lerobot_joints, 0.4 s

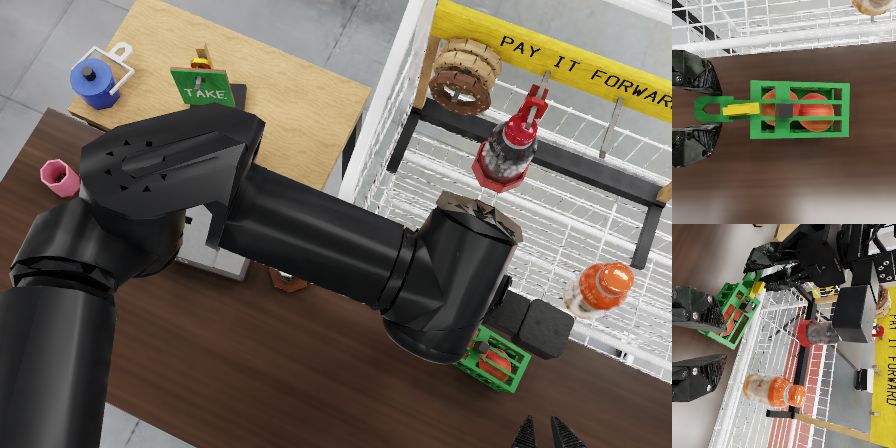R joints 5 -71 57 -147 -47 6 -53, 302 -115 140, 81 30 -50, 34 -94 0, 25. L joints 96 158 80 -107 46 78 -30, 375 43 61, -1 -2 -100, -100 9 1, 26. Camera 190 89 985, 27 12 -96, 40 -92 0
{"right_j1.pos": 5.4, "right_j2.pos": -70.6, "right_j3.pos": 57.3, "right_j4.pos": -147.0, "right_j5.pos": -46.8, "right_j6.pos": 6.1, "right_j7.pos": -52.9, "right_grip.pos": 26, "left_j1.pos": 96.2, "left_j2.pos": 158.3, "left_j3.pos": 79.6, "left_j4.pos": -106.9, "left_j5.pos": 45.9, "left_j6.pos": 78.3, "left_j7.pos": -30.1, "left_grip.pos": 27}

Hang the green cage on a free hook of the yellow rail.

{"right_j1.pos": 5.4, "right_j2.pos": -70.6, "right_j3.pos": 57.3, "right_j4.pos": -147.0, "right_j5.pos": -46.8, "right_j6.pos": 6.1, "right_j7.pos": -52.9, "right_grip.pos": 27, "left_j1.pos": 73.8, "left_j2.pos": 166.3, "left_j3.pos": 63.4, "left_j4.pos": -116.9, "left_j5.pos": 34.5, "left_j6.pos": 66.3, "left_j7.pos": -39.3, "left_grip.pos": 13}
